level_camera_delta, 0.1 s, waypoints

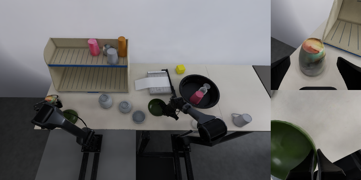R 228 930 370, -16 98 14, 74 21 -64, 6. L -594 915 427, -41 46 79, 89 1 46, 99. Camera 1017, 2 86 52, 100 -2 0

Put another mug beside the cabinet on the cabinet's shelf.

R501500500499501500494 L498495504502500501501
